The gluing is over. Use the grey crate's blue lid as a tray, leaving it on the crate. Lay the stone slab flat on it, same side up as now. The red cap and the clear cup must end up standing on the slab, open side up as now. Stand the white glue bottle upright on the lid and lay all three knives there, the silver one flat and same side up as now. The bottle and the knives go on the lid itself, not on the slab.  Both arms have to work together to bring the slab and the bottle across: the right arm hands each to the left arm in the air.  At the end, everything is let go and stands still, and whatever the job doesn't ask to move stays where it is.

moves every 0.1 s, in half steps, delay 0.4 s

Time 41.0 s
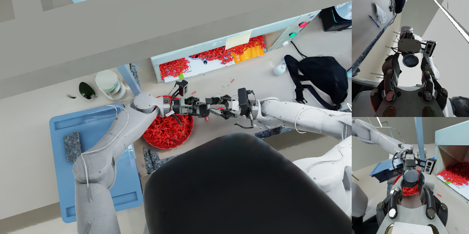C580 R531706303401488508506520598037e636653268 L529704301600505501504407536053e440663242

L500502500500500500493
hold
hold
hold
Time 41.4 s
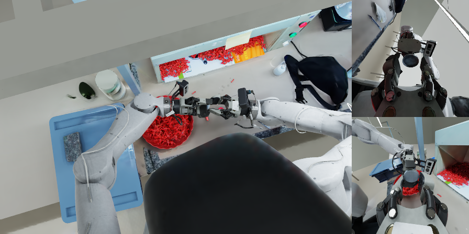C580 R531706303401488508506520598037e636653268 L530703300600505500504407536047e440663242

hold
L500500500500500500460
L500500500500500500460
L500500500500500500460
L500500500500500500460
L500500500500500500460
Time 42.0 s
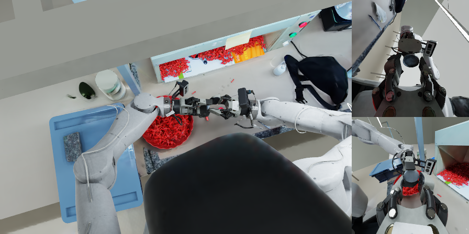C580 R531705303401488508506520598037e636653268 L530704300600505500504407536042e441663242

hold
hold
hold
hold
R500500500500500500508
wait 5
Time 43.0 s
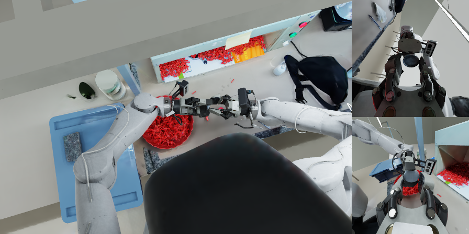C580 R531705303401488508506520598037e636653268 L530704300600505500504407536041e441663242

hold
hold
hold
R500500500500500500514 L500500500500500500505
R500500500500500500507
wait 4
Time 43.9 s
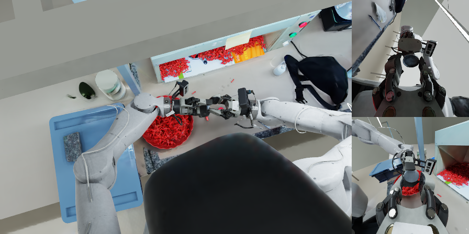C580 R531705303401488508506520598044e636653268 L530704300600505500504407536041e441663242

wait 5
R513500500 L485500502
R524500497 L470500501
R532504498499498497500 L457502491504498499500
R534506498497498495500 L453500477509498497500
R524510503490496491500 L438500457513496504500
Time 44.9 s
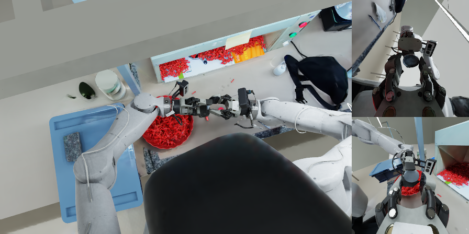C580 R531705303401488508506520598045e636652268 L530704300600505500504407536041e440663241

R512514502485492489500 L423502446513494511500
R510524507478492483500 L398500445512492521500
R511534512471492478500 L388498450509492530500e389450419
R518554516469496473500 L380496456506492535500e400442412
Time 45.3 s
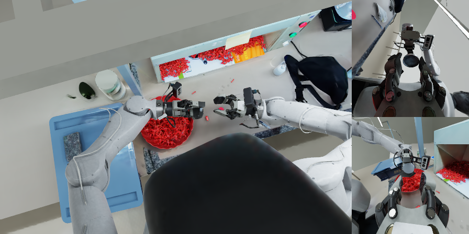C580 R536706303401490507504523597045e637650267 L521704297600504502503405532041e433662238

R523572520467502471500 L380492462506490535500
R526580519470512463500 L379494466504490539500
R524578518472518457500 L379496466504492541500
R522560511475518454500 L377496470501492542500
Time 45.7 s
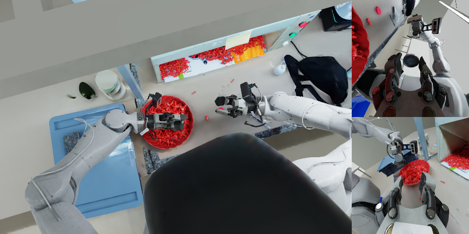C580 R538712304400504502503540592045e637648268 L502706286597521507519405526041e413654225

R518548508480514452500 L377496472501492544500e465448418
R513534506482510452500 L378496476500492546500e475458421
R510526507482510450500 L379494477501494544500
R506516508484508451500 L379494478501494544500
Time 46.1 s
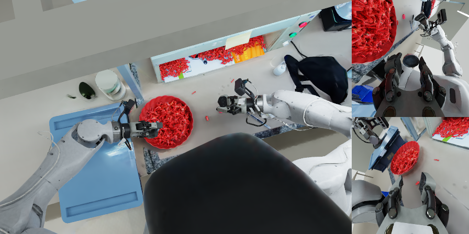C580 R543729309406533507526555580045e638647268 L479706278587548514543414526041e399641209

R502512507484506451500 L376496480498494546500
R498510508486504452500 L376498480496496547500
R496508507486502452500 L376500482498496547500
R494506506486502452500e458558533 L377502484498498547500
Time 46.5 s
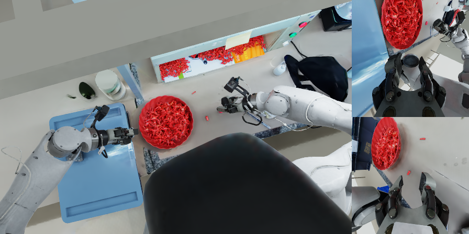C580 R547739310426567508553551568045e638643268 L456707272566573517568433530041e394632195

R491506508486502452500e443566541 L378504482496500545500
R488508505485502453500 L378504487494502544500e500502485
R488508505487500456500 L374508487494500544500e501506492
R487502507491500463500 L393512493495504536500
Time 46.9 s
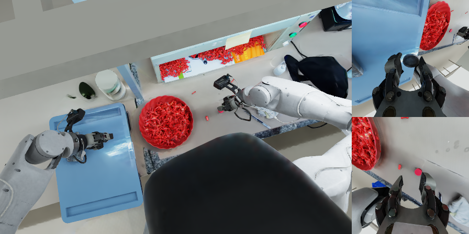C580 R550743311458591500572533561045e633648273 L431708268536592516585460534041e393626187

R490502505493500468500 L408514494493506529500
R492502504495500477500 L435512500496508520500
R492502504496500486500 L456510505496508511500
R497502503498500493500e481488519 L478504504498504506500
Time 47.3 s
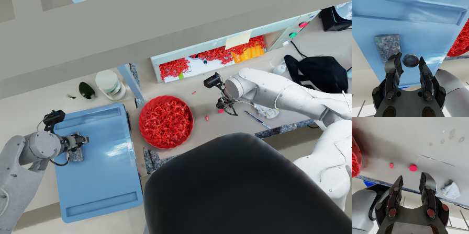C580 R551746312491599491581513557045e622658282 L408710265506599512594490533041e393625185

Re492486512 L491500501
R501498504
hold
hold
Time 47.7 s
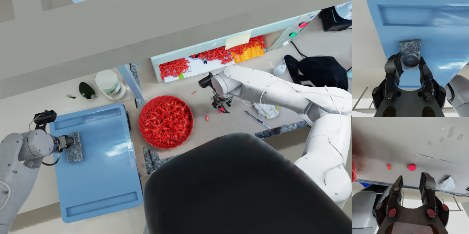C580 R550747312505599487583503556045e613660287 L396713265494599509596503528041e393625187

hold
hold
hold
hold
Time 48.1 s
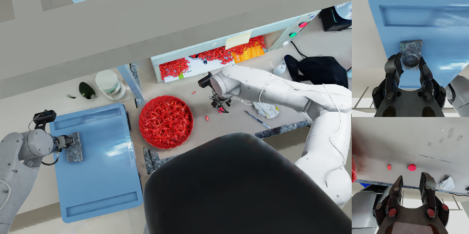C580 R550747313506599487582502556045e612659289 L396713265494599508596504528041e393626187

hold
R503516497 L502506501
R508530494 L500514500
R511548487 L500524500
R509556486 L501528498
R506544487e491506501 L501522496
R503528490e492498506 L501516496
R503514499 L503512499
R500512500 L502512501
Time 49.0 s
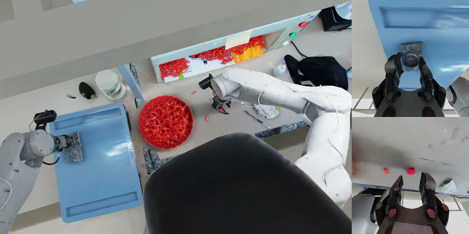C580 R551753312506599488583502556045e612660288 L395716266493599509596504528041e393626188

R499508497500500500495 L502508501498500499514
R499504496500500500495 L501504498498500499512
R499500497500498500490 L501502498500500500509
R501500498500498500490 L501502498
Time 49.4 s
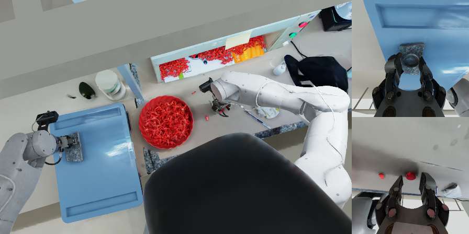C580 R552759311506599487583502556045e611661288 L395718265493599509596504528041e394627189

R500500500500500500490 L501502498
R498500499500500500490 L501502498
R500500500500500500490 L501502498
R500500500500500500490
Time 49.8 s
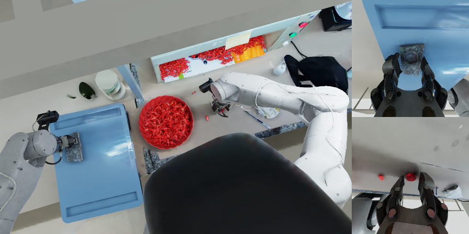C580 R552759311506599487583502556036e611662288 L395719266493599509596504528052e394627189

R500500500500500500490
R500500500500500500495
R500500500500500500495
R500500500500500500495
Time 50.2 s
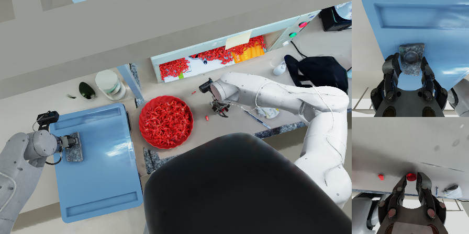C580 R552759311506599487583502556025e611662288 L396719265493599509596504528052e394627189

R500500500500500500505
hold
hold
R500486500 L500482500
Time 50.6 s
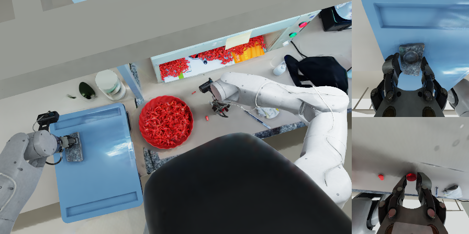C580 R552759311506599487583502556025e611661288 L396719265493599509596504528052e394627189

R500470500499498502500 L502466501
R496466501505496512500 L518458502502494494500
R493470502507494517500 L535460503505490491500
R495474496510488528500 L570468503509488480500
R492476493512484535500 L599474506512488468500
R495472490514484542500 L620478511513492458495
R491468489517482547500 L632482512513496452495
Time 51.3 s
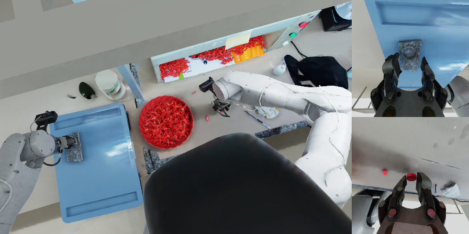C580 R551754311502599489581505558025e615659287 L398714265495600509595502531052e393626187

R493464487518480548500 L639484519514502450490
R493464487517480547500 L639486519512504447491
R489460488517480547500 L640488523511506447494e502536520
R487456489517482545500 L640488523511510447500e503546530
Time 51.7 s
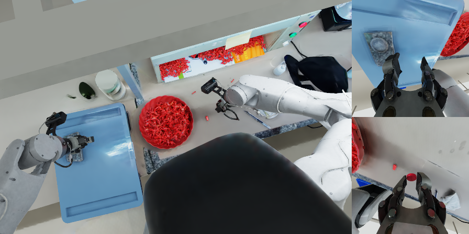C580 R547748310474597498569520569025e626653280 L418709266519597517590476537050e394626182

R483450486517480547500 L640490528509512446500
R480448485517480547500 L638494529507512445500
R475442488517480545500 L638492533506512447500
R468434488517480547500 L637494533504514447500
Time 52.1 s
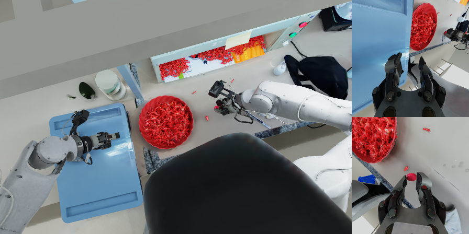C580 R542738307441581503548531582025e636645272 L445705270554581524575441530041e394631185

R458422487517480547500 L635494536502516448500
R454414487515478547500 L635496538499516449500e562600583
R451416489514480542500 L635494543495516450500e582606587
R454426494513484538500 L635492549491516449500
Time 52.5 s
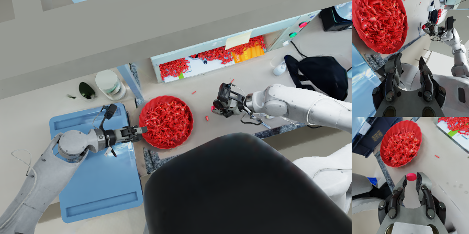C580 R536725304416555500522532592025e639640268 L471703276582553522549415520041e397642197

R466448494508488528500 L617496554486516458500
R480468498505492518500 L602498555479514466500
R491486501503496509500 L568498549479508481500
R495494503 L547498538482504490500
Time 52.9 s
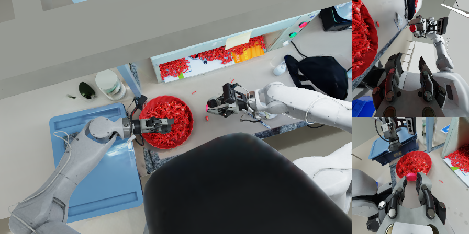C580 R528708301404527491498525597025e638642269 L496702284597520511518403518041e409659214

L517498524490500497500
L507496511
L498496506
L498496506
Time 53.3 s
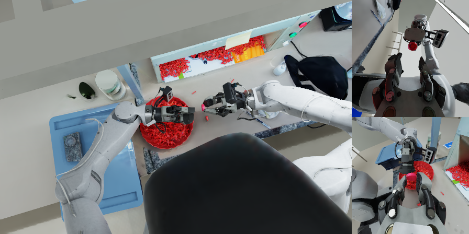C580 R524702300402516487491521597025e637644270 L513702293600501501500405530041e428669229

L499496504
L499496504
L499498504
hold
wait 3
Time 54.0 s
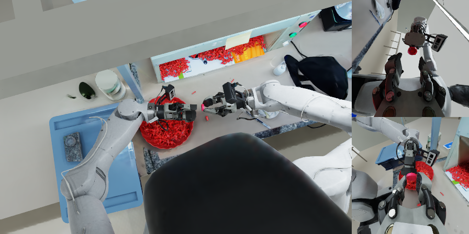C580 R524702300402516487490521597025e637644270 L515702295600500501499406533041e431670231

L516496501502498501500
L532492504503492503500
L539492502504496501500
L534498498
L526504498
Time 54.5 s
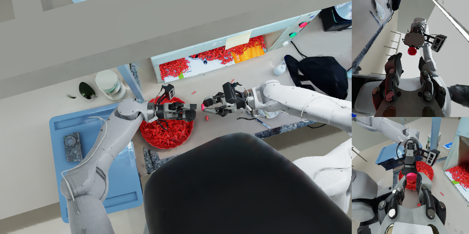C580 R524702300402516487490521597025e637644270 L515702296600500502499405533041e431670231

L520504498
L509506497499498502495
L505504497499500502495
L501504496498500499491
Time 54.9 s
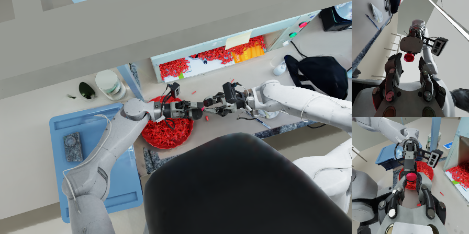C580 R524702300402516487490521597025e637644270 L522700297600500504499405531041e432670231

L499504497498500499493
L501504498
L501504498
hold
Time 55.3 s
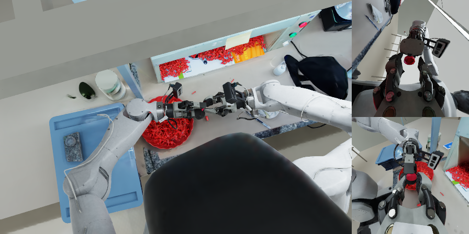C580 R524702300402516487490521597025e637644270 L524700297600501505499405531036e433670231

hold
L501500498500500500495
L501500498500500500495
L501500498500500500490
L500500500500500500490
L500500500500500500490
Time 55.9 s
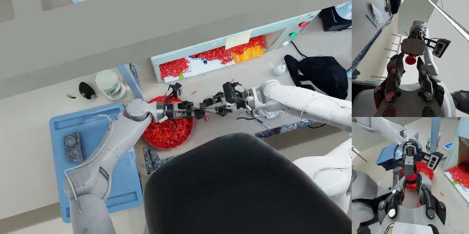C580 R524702300402515487490521597025e637644270 L523700297600501505499405531030e433670231

L500500500500500500495
L500500500500500500495
L500500500500500500495
L500500500500500500505
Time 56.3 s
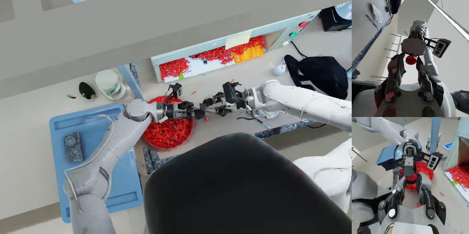C580 R524702300402515487490521597025e637644270 L523700297600501505499405531027e433670231

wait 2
R500502500500500500514
R500502500500500500511
R500500500500500500508
hold
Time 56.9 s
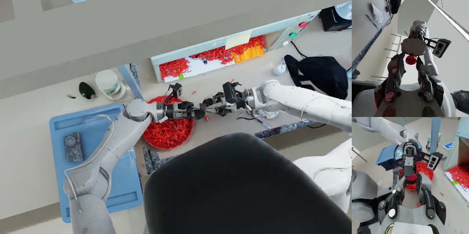C580 R524702300402515487490521597025e637644270 L523700297600501505499405531027e433670231

hold
hold
R510498501 L486500498
R523498501 L473500498
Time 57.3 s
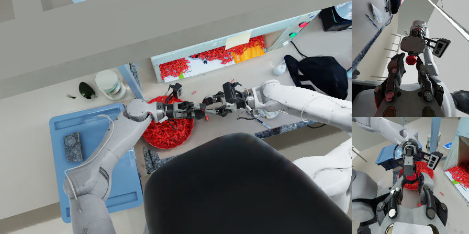C580 R524702300402516487491521597035e637644270 L524700297600501505499405531027e432670231

R538500506499502497500 L456502486501500504500
R549504509499506497500 L449502475502498507500
R558512522498516493500 L428506463503498518500
R562520530495526488500 L416508455502500526500
R570522537494536486500 L399506453502500534500
R578526537493540483500 L394506452502500539500e419448430
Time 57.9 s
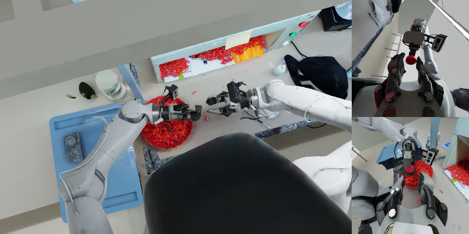C580 R529702301402516488491521597035e639641268 L518701294600502505500405531027e428669228

R586528540493542481500 L389504454504500541500e429446427
R588528540493542481500 L387502458502500540500
R590528541491542481500 L387502460501500542500
R588528540491542482500 L387504460501500544500
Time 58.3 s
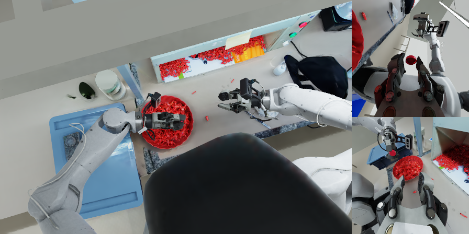C580 R541705308403523507513524596035e642634264 L501702285598522505519407530027e413661218

R588526540493542483500 L387504458501502544500
R589526538493542483500 L387504460501502544500
R589524538493542483500e497468497 L386504464501502544500e480462443
R589524538493542483500e496472501 L386504464501502542500e486468445
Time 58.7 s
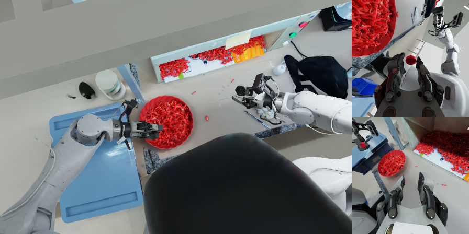C580 R559711317413536535545525586035e644625259 L480703276587550504546417530027e401649205

R589526538493542483500 L387504466501500542500
R587526538493542483500 L387506464499500544500
R586522540493542483500 L387506466499502542500
R586522540492542485500 L384506468499502542500
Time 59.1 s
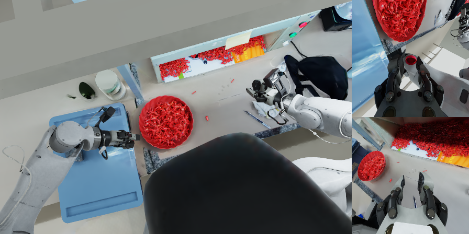C580 R577716327433548557572521567035e645620256 L459705267567574503571436529027e396639195

R587520544494542486500 L384506468497502541500
R586520546494542486500 L386506470498502539500
R580520544493540487500 L385508472498502539500
R576518545493538487500 L387510473497502537500
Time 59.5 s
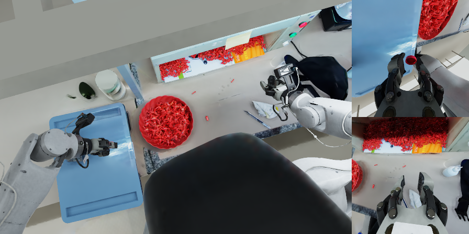C580 R595722335460558571591514540035e644618256 L437707260541591502587460528027e394633186

R563514539495532490500 L402508477497502530500
R550510535496526492500 L413508483497502524500
R534508525495520494500 L437506488497502516500
R523506520497514497500 L454506492496500511500
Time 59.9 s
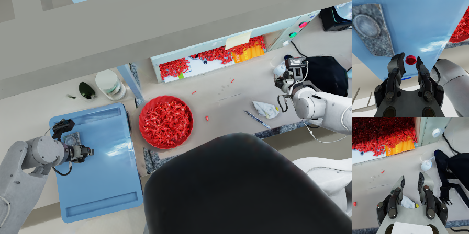C580 R614727343489565575599505511035e644621257 L415710254514599499596487527027e394629180

R509502511500506500500 L476502497498500506500
R503500505 L491500501
hold
hold
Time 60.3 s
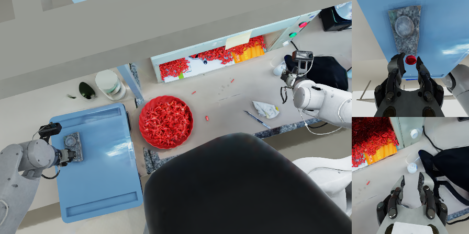C580 R624729349506568573600499493035e644625259 L401712251498600497597502525027e394629179

hold
R501512517 L497512501
R501528530 L499526502
R501542542 L500532500
R501548549 L501530498
R501538538 L499522497
